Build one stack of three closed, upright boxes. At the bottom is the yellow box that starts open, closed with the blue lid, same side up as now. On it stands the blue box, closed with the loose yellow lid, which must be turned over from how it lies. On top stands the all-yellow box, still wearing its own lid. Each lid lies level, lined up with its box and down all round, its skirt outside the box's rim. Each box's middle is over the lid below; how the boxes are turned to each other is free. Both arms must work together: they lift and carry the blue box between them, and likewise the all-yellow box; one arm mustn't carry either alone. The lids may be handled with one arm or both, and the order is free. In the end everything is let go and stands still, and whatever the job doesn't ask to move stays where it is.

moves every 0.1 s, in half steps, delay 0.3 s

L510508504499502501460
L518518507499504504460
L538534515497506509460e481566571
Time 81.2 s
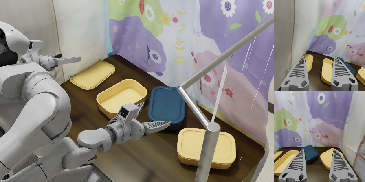C544 R516735467565533569573501431119e388698364 L423738558564536568577472443119e321697429

L552550521497508511460e484588596
L578562524497514514465
L588572531496516516488
L594574536494516517500
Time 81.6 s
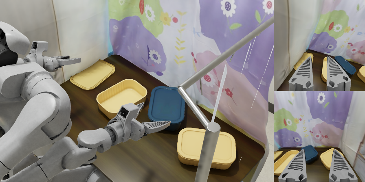C544 R516735467565533569573501431119e388698364 L426742560563540567577473442067e321703435

L594572539494514517500
L595570540496514516500
L594572539496514516500e571554627
L591574539496514518500e571540624
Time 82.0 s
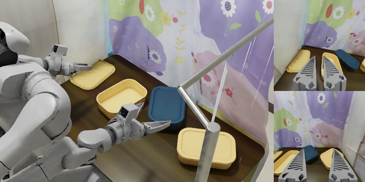C544 R516735467565533569573501431119e388698364 L443760565564551557573480435030e329726460

L591572539496516518500
L579562536496514516500
L568552534496510513500
L548536522497508509500
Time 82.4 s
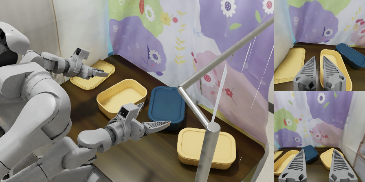C544 R516735467565533569573501431119e388698364 L461776572562561548569486429030e343736483

L533524515500506506500
L514512508
L507502504
L504498501
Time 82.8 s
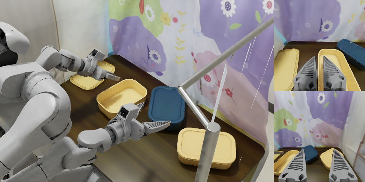C544 R516735467565533569573501431119e388698364 L473786576560567542565489424030e353738497

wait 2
L507508504
L511514508
L514526511
L517534514
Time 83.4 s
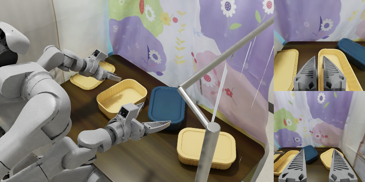C544 R516735467565533569573501431119e388698364 L474788577560568542564490424030e355738499

L514536511
L509532508
L504524504
L503518503
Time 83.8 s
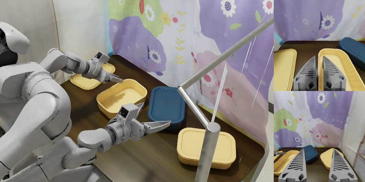C544 R516735467565533569573501431119e388698364 L477793579560568542564490424030e356738501

L503508500
hold
hold
hold
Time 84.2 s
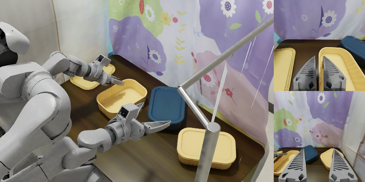C544 R516735467565533569573501431119e388698364 L477798580560568542564490424030e356738501

hold
L500500500500500500470
L500500500500500500470
L500500500500500500489
L500500500500500500495
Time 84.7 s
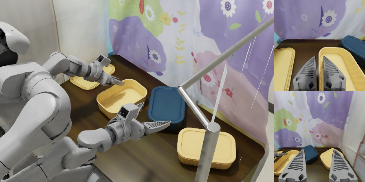C544 R516735467565533569573501431119e388698364 L478798580560568542564490424021e356738501

L500500500500500500495
L500500500500500500495
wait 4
L501486496507500501495
L501470490517500503495
L494476492513492501495
L486492494503484500495
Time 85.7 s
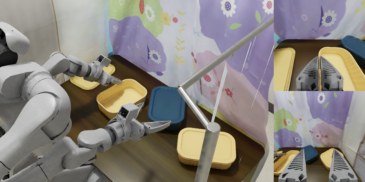C544 R516735467565533569573501431119e388698364 L478797580560568543564491424005e356738501

L486500494500480500495
L486500492499482499495
L486500492499482499495
L483500494500480500495
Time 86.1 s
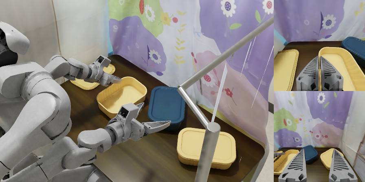C544 R516735467565533569573501431119e388698364 L476794580556565551569498428005e357739496

L489500492499482499495
L487500490499482499495
L489506497494488497495
L496514499490496496495
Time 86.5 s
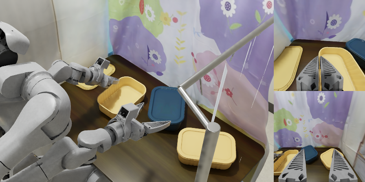C544 R516735467565533569573501431119e388698364 L473794579548566558578498438005e361740488

L494516506490500496495
L500516503490500496495e490500518
L499510501494500497526e492500514
L493504504500500500526
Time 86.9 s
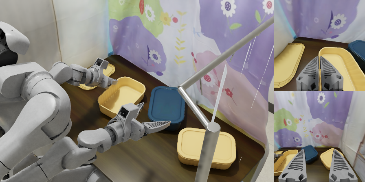C544 R516735467565533569573501431119e388698364 L471795579546567559582494443005e363740484

L494502503500500500520
L494502503
L494502503
L494502500
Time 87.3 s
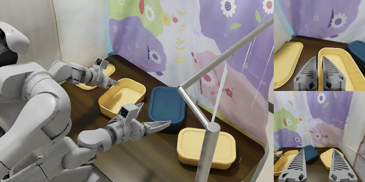C544 R516735467565533569573501431119e388698364 L472797579548567556581490443028e362740486

L497502500
L497494500
L497484500
L500464500
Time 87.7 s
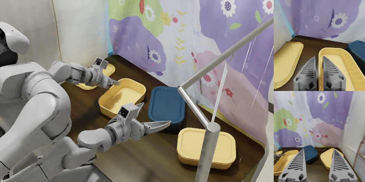C544 R516735467565533569573501431119e388698364 L472797579548568556581490443029e362740486

L500450500
L504462501
L504484501
L503496500
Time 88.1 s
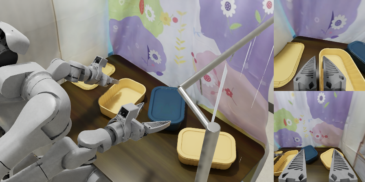C544 R516735467565533569573501431119e388698364 L471793579547568556581491443029e363740486

hold
hold
hold
hold
hold
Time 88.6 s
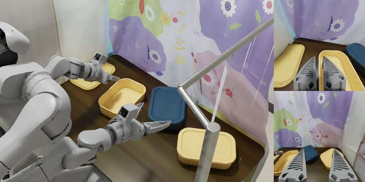C544 R516735467565533569573501431119e388698364 L471790579547568556581491443029e364740486

R500508508499494499460 L504494490500502500470
R500516514497488497460 L510490479501504499470
R502530530496474496460 L524482453504510496489
R500542542493464496460 L529476436506514494500
R503554557489452492466 L535476419510520493500
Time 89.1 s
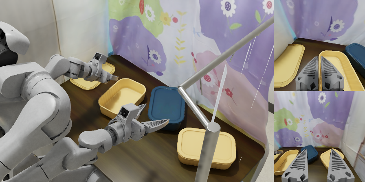C544 R516735468563533570574500433087e390700363 L472788578548567556581491442006e363740485

R503562568489442489490 L539478406513522493500e445494490
R507568572489438489500 L540494397513524493500
R510564575489438486500 L543506397513526493500
R513560575489438486500 L543518394513526493500
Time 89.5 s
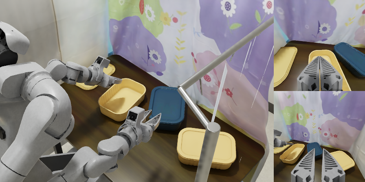C544 R515746476542536583590494457031e408713360 L480783564557562554574490433000e358740483

R513560575489436486500 L543526394513526493500
R519560572487436485500 L543536394513524493500
R523558571489438483500 L542540395513524493500
R530554569490440482500 L540552399511524494500
